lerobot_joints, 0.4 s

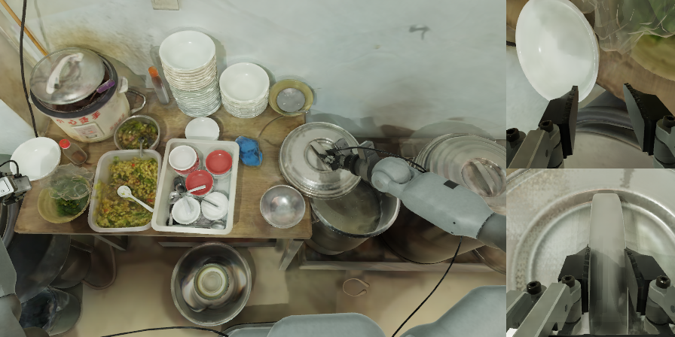R joints -136 -35 82 96 99 -17 2, 628 -170 70, 58 40 -71, 56 -83 0, 26. L joints 0 -11 18 -51 10 -11 65, 510 792 151, 51 20 -84, -78 -31 -55, 34. Camera 103 88 1095, 42 -1 -91, -3 -100 0
{"right_j1.pos": -136.5, "right_j2.pos": -35.5, "right_j3.pos": 81.8, "right_j4.pos": 95.6, "right_j5.pos": 98.8, "right_j6.pos": -16.9, "right_j7.pos": 1.7, "right_grip.pos": 26, "left_j1.pos": 0.1, "left_j2.pos": -11.1, "left_j3.pos": 17.6, "left_j4.pos": -50.8, "left_j5.pos": 9.6, "left_j6.pos": -11.1, "left_j7.pos": 65.2, "left_grip.pos": 34}

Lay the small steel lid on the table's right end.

{"right_j1.pos": -138.8, "right_j2.pos": -41.4, "right_j3.pos": 84.1, "right_j4.pos": 92.5, "right_j5.pos": 103.4, "right_j6.pos": -16.7, "right_j7.pos": 5.8, "right_grip.pos": 0, "left_j1.pos": 0.1, "left_j2.pos": -11.1, "left_j3.pos": 17.6, "left_j4.pos": -50.8, "left_j5.pos": 9.6, "left_j6.pos": -11.1, "left_j7.pos": 65.2, "left_grip.pos": 34}
